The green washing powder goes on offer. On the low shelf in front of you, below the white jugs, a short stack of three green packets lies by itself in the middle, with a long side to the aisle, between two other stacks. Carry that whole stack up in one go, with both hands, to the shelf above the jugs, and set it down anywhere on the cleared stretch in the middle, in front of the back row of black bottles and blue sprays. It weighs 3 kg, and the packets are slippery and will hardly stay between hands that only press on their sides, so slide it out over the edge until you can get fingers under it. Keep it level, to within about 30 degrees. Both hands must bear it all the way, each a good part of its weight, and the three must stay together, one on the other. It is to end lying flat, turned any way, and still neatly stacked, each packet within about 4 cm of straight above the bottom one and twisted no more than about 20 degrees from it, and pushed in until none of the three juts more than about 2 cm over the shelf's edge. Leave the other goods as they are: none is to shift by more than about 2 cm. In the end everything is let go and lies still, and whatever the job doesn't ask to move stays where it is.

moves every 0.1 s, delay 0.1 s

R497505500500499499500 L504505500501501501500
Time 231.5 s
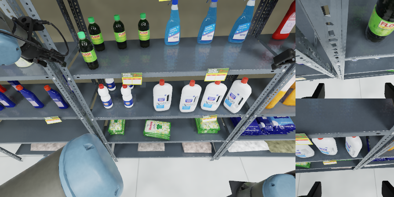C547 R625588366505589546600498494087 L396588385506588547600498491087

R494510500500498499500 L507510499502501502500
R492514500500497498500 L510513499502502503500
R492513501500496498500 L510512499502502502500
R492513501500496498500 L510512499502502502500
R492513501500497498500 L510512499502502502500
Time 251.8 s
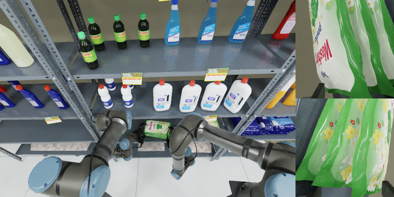C547 R536797421472550582483414547087 L482796431549547573474588461087

R493497500 L505498499
R494497498 L505498496
R496497495500498500500 L505498490500499500500
R498497493500497501500 L505498486
R498497493500497501500 L504498488500498500500
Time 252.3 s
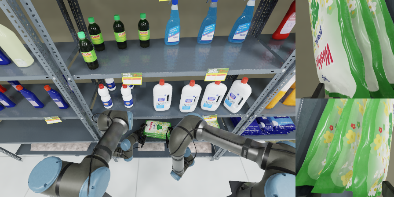C547 R535797419471551581483414547088 L483795429548547574474588460088

R498497494500497501500 L504498488
R499497492500497500500 L504499486500498499500
R499498491500497500500 L504499485500498499500
R499497491501497501500 L504499485500497499500
R499497491501496501500 L504499484500497500500
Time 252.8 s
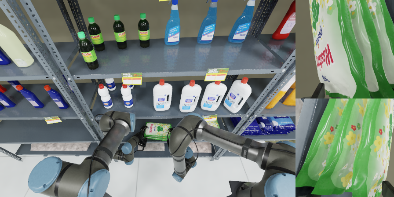C547 R536796416468551580481414547088 L484795423545547576476588459088

R499498491501496501500 L505499484
R500498492500497501500 L505499484501498500500
R500498491500497501500 L505499484501498500500
R500497491500496501500 L505499485501497499500
R499497491501496501500 L504499485500498499500
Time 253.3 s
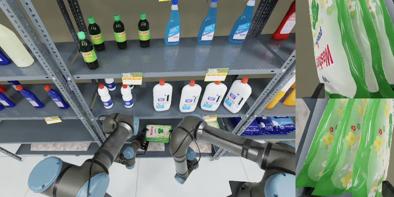C547 R537797411464551578478414546088 L485795416541547578478588458088

R500497491501496501500 L504499484500498499500
R499497492500497501500 L504499485500498500500
R500497492500497501500 L504499485500497500500
R500497491500497501500 L504499485
R500497492501497501500 L504498485500498500500
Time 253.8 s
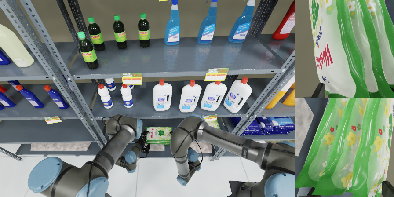C547 R538796407460551577477414545088 L486795409538547580480588457088

R500498491502497501500 L504499485501498499500
R501498491503497501500 L504499484502497499500
R499498493502497501500 L503499488502498499500
R500497495505499503500 L502498492505499498500
R500497496508500505500 L501498495508501496500
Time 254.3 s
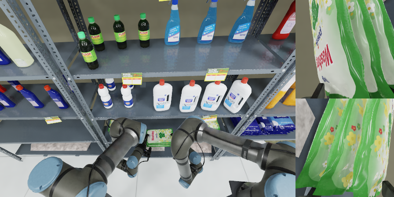C547 R539796404457549576476413542088 L487796404535546582482589458088

R501497495512501507500 L501498495512501494500
R501498496513501508500 L500499496513502494500
R501499496514502508500 L499500496513502494500
R502500496514502507500 L499501496513502494500
R503501496513502506500 L498501497512502494500
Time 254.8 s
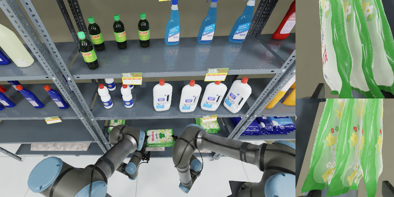C547 R540796402455528584487404525088 L487795402540527588489596476088

R504501496513502507500 L498501497513502494500
R502500496512502507500 L498501497512501495500
R501501496512502506500 L500501496511501495500
R497500497509501504500 L504501498507500496500
R494500498506501502500 L507501498505501497500
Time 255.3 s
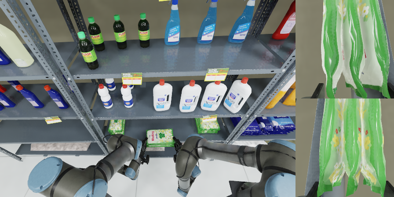C547 R541796400455507589497400506088 L486796401543506590497600494088

R494499499 L506500499
R495500500 L505500499
R495500500 L506500500
R493500500501501501500 L507499501501499500500
R494500500 L506499501
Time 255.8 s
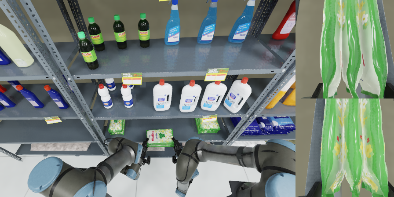C547 R538796400456503590499400502088 L489796400544503590499600497088

R495500500 L506499500
R496500500 L505500500
R495499500 L505500500
R495499501 L504499501501500499500
R496499501 L504499501
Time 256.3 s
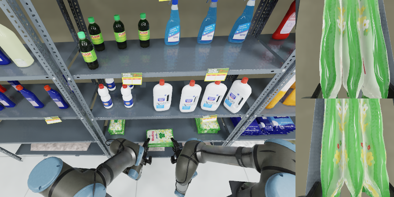C547 R536796399457502590499400502088 L492796400543502590499600498088

R496499501 L503500500
R496499501501500500500 L503501500
R495499501 L503501500
R496499500 L503500500
R497500499 L503500499
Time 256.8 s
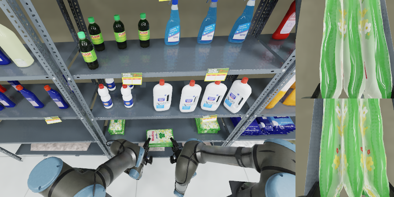C547 R535796400457501590499400501088 L493796400543501590500600499088

R497500500 L503500499
R496500500 L503500500501500500500
R496500501501500501500 L504500501
R496500500 L503500500
R497500500 L503501500
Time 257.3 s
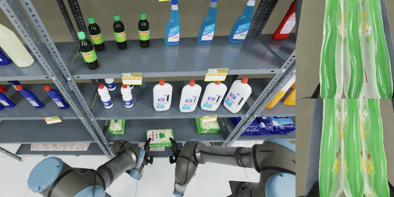C547 R533796400457500590500400500088 L494795400543500590500600500088

R497500500 L503501500
R497500500 L503500500
R498500500 L502500499
hold
hold
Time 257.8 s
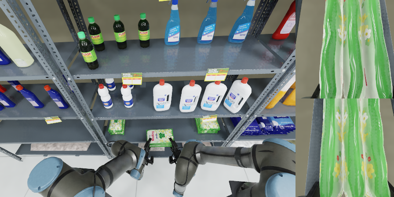C547 R533796399457500590500400500088 L495796400543500590500600500088

hold
hold
R499499500500501500460 L501500501500499500460
R499499500500501500460 L500500501500499500460
R499499501500500500460 L500500501500500500460
R498499501500499500460 L500499500501501500460
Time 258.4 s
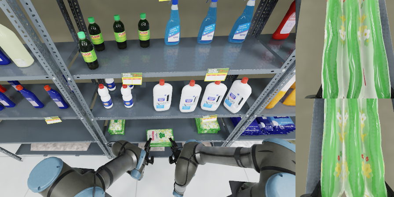C547 R533796399458500591500400500078 L495796400542501591500600499078

R498499500500499500460 L501498500501500500460
R498498500500500500460 L501498499501500500460
R498498500500500500460 L501498500500500499460
R498498501 L501498501
R498498501 L501498501
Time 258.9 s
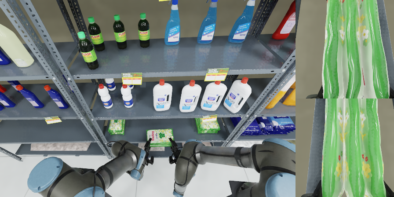C547 R533796399457501590499400501077 L495796400542501591500600499076

R498498501 L501497501
R498498501 L501497501
R498496500501500501490 L500494500501500500490
R498494500 L500492500502500500490
R499489499503500501490 L500487499504500500490
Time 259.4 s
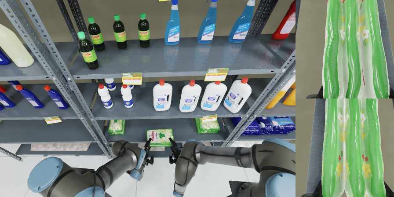C547 R533796399457501590499400500077 L495796400542501591499600499076

R499485499504500501490 L501484499505500499490
R499483498505500501490 L501481498505500499490
R499483498504500501490 L501482499504500499490
R499488499 L501486500503500499490
R499493500 L501491501
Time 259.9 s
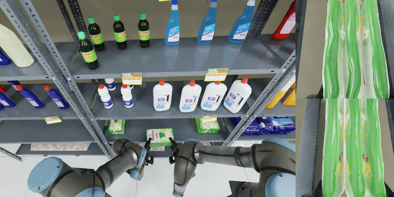C547 R533791398457496590499400495077 L495790399542497591499600504076

R499496501 L500495501
R499497501 L500495501
R499497501 L501495501
R499498500 L501496501
L501497501
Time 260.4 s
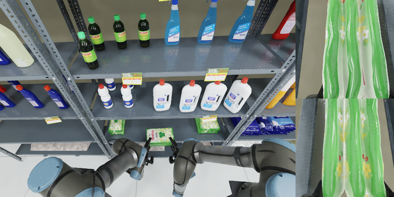C547 R533790398457495590500400495076 L495790399542496591500600504076

L501497501
L501497501
R498489495 L500488496
R497480490 L498478490502501500490
R493469480501500500490 L494467481
R490467475 L491465476
R485464466 L485461468
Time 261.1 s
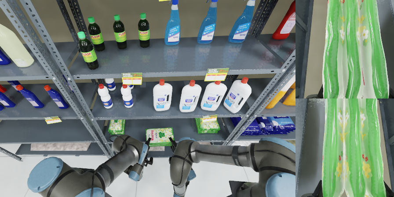C547 R531783393457495590500400494076 L493782394543495590499600506076

R482462462 L482460463
R479459458501501500490 L479457459
R479458458 L478455459502500499490
R478455460502500500490 L478452461503500499490
R478453463503499499490 L478450462504500499490
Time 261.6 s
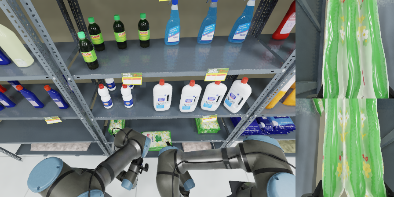C547 R522762374458493590500400493076 L483762374543494590500600507076

R480448469504499499490 L480446468505499500490
R480445473505499499490 L480443472505499500490
R484441481506499499490 L484439480507499500490
R486439486507500499490 L486437485507499499490
R491437491506500499490 L491435491507500499490
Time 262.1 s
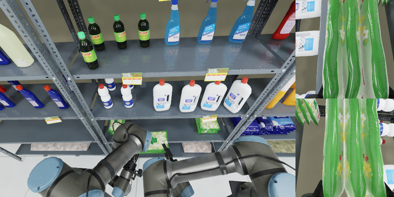C547 R514739363457487589501401485076 L476739363542488590499599514076

R493436493506501499490 L493434493506500499490
R498435495505500498490 L498434496506501499490
R500435496504501498490 L501434497505501498490
R504435497503500498490 L505435499504501499490
R506436499 L507435500503500499490
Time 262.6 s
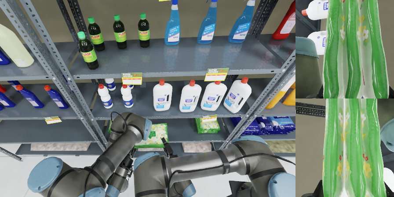C547 R513710360457480588499402478076 L474709360542480588501598522076

R509435500502500498490 L509435501
R509435501 L510435501501500498490
R510436502 L511436502
R510436503500500498490 L511437503
R510436503 L511436504501501499490
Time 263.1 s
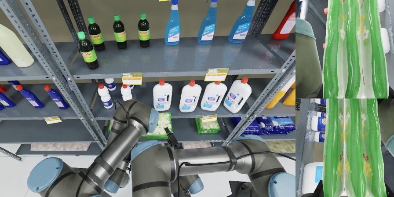C547 R517680361458479588498403476076 L479680361542478588502597523076

R509435503500501498490 L511436504
R509436502 L511437503
R509435502 L510436502500501499490
R508436502501499498490 L510436501
R508435502 L509436501500500499490
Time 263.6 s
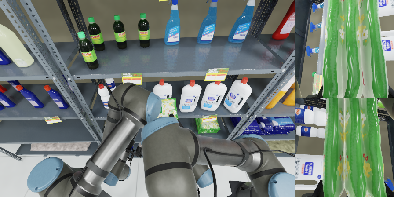C547 R522651362459480589496403477076 L483651363543477587504597524076

R508436503 L510435501
R508436503500498500490 L510435502501499500490
R510438506 L512436504500499501490
R512438508499498500490 L514436506
R516441514498498500490 L518439512498499501490
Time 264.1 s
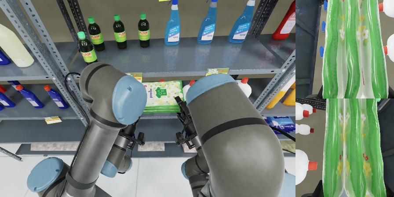C547 R527619365457480588497403477077 L489619365541478588503597523076

R519443517497498501490 L521440516497499501490
R524451527497499501490 L526448526496499501490
R527457533496499501490 L529454533496500501490
R521475529497499501490 L524473529497501501490
R513489519497499501490 L515486520
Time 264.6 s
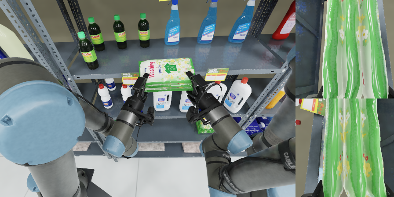C547 R538597377456484588499402482077 L500597377541483590501598518076

R506499513 L508497514499500500490
R506498513498500500490 L509497514498500500490
R507498513 L509497514
R506498513498500500490 L509497514498501500490
R507498513 L509496515
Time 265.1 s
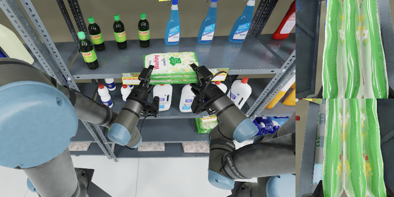C547 R542596383456486589499401484077 L503596383541486590500599515076

R506498513498500500490 L509497514498501500490
R505500513498500500490 L508498514
R504502514 L507501514498500500490
R504504514498500500490 L506502515498500500490
R504504514497500500490 L506503515
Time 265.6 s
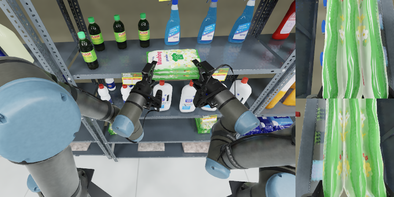C547 R545596389457489590499401487077 L506596389541489590500599512076

R503504513 L506502514498501500490
R503503512 L505502512
R502503511498500500490 L505501511498501500490
R502502509 L504501510
R501502507 L504500508
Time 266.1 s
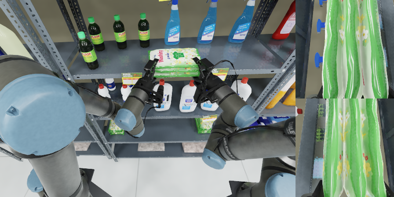C547 R546598394457492590499400491077 L508597394542492590500600509076

R501502506 L503501506499500500490
R500503506499500500490 L502502506
R499504507498500500490 L502502507
R499503506 L501501507499501500490
R499503506 L502501506
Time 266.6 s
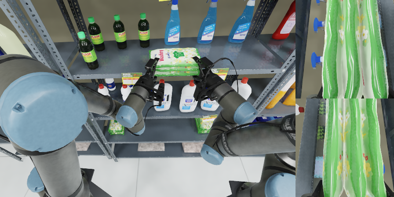C547 R547599397458493590500400493077 L509598397542493591500600507076

R499503504499499500490 L501502505
R499502504 L501501504499500500490
R499502504 L502501504
R500501504499500500490 L502500504
R499502503 L501500503
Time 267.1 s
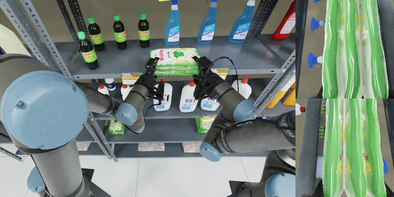C547 R547600399457495590500400494077 L509599400542495591500600505076

R499502503 L501501503
R499502503 L501500503
R499501503 L501500503499500499490
R499501502499500500490 L501500503
R499501502 L501500503
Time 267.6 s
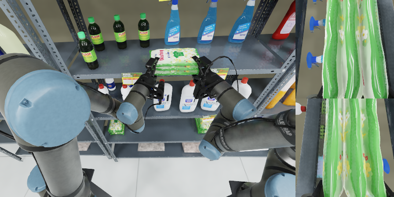C547 R548601400458496590499400495077 L509600401542496591500600504076

R499501502 L501499503
R499501503 L502499503
R499502503 L502500503
R499502503 L501500503
R499502503499499500490 L501500503500501500490
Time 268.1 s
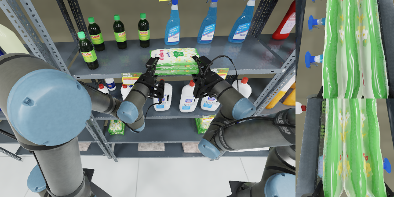C547 R548601401458496591500400496076 L509601402542497591500600504076

R499501502 L501499502
L501499501
L501498500
L501498500
L501498500
L501498500
L501498500
L501498500
L501498500
R499503500499500500490 L501501500499500500490
R499506500498500500490 L501504500
R499508500497500500490 L501507500497500500490
